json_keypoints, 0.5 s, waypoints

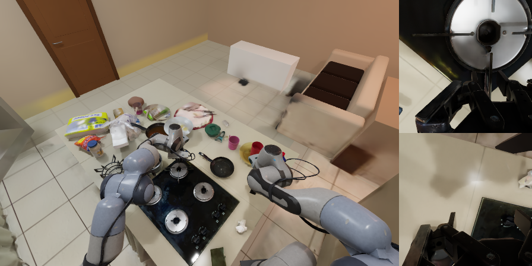R 391 -344 207, 0 0 -100, -87 50 0, 88. L 703 96 48, -2 0 -100, 2 100 0, 35. Camera -42 -4 1139, 68 -4 -73, -6 -100 0
{"right": {"points": [391.1, -344.0, 326.6, 438.1, -371.1, 206.7, 344.7, -317.1, 206.4]}, "left": {"points": [705.9, 96.1, 168.4, 703.5, 123.2, 48.4, 702.6, 68.2, 48.6]}}

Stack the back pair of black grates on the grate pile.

{"right": {"points": [391.2, -343.9, 326.6, 438.0, -371.0, 206.8, 344.9, -317.1, 206.5]}, "left": {"points": [705.4, 98.8, 164.6, 705.3, 125.0, 44.6, 704.5, 73.1, 44.5]}}
